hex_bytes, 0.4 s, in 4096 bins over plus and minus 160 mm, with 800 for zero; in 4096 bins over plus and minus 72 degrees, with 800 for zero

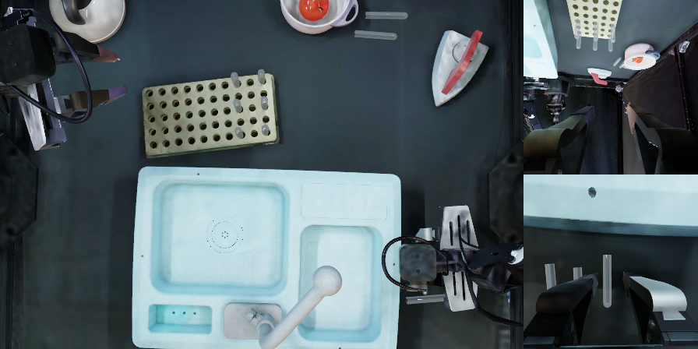R 254 847 -94, -35 94 -2, -3 1 100, 29. L -179 618 145, 79 58 21, -25 0 97, 32. Camera 875, 0 100 4, 100 0 0

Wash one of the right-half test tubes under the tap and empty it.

8008008008008008007F1800800800800800800787
